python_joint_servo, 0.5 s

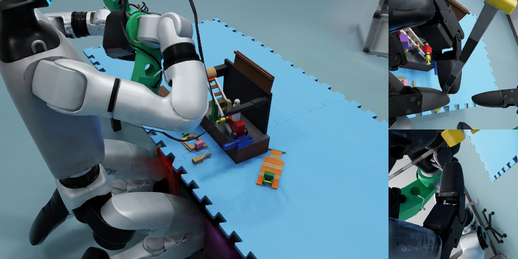R joints -60 -39 31 -23 -52 -64 2, 207 24 265, 66 45 -60, -70 65 -30, 25, tips 6 69 125, 3 103 118, -42 46 51. L joints -25 61 -29 -13 -46 -1 -26, 231 52 257, -58 -77 -28, -71 64 -29, 2, tips -3 -86 123, -3 -95 120, -46 -48 60. Camera -94 -681 655, 41 67 -62, 85 -53 0
right.servo_j([-1.042, -0.673, 0.544, -0.400, -0.899, -1.114, 0.040])
right.gripper.move(0.025)
right.move_thumb(0.006, 0.069, 0.125)
right.move_index(0.003, 0.103, 0.118)
right.move_middle(-0.042, 0.046, 0.051)
left.servo_j([-0.431, 1.059, -0.501, -0.223, -0.805, -0.013, -0.461])
left.gripper.move(0.002)
left.move_thumb(-0.003, -0.086, 0.123)
left.move_index(-0.003, -0.095, 0.120)
left.move_middle(-0.046, -0.048, 0.060)

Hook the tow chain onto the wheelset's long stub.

right.servo_j([-1.018, -0.589, 0.550, -0.320, -1.058, -1.159, -0.043])
right.gripper.move(0.032)
right.move_thumb(0.006, 0.070, 0.125)
left.gripper.move(0.000)
